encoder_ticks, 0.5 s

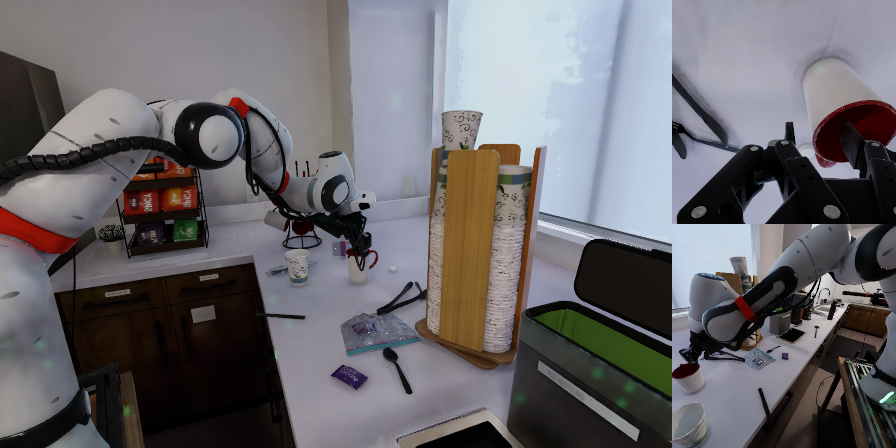R joints 10 44 8 -83 -10 149 24, 782 224 128, 34 9 -94, 3 99 11, 44. Camera 143 -574 512, 54 79 -27, 82 -58 -4
2159,2552,2138,1104,1933,3743,2324,44

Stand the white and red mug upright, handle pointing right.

2172,2627,2127,1176,1924,3755,2331,44
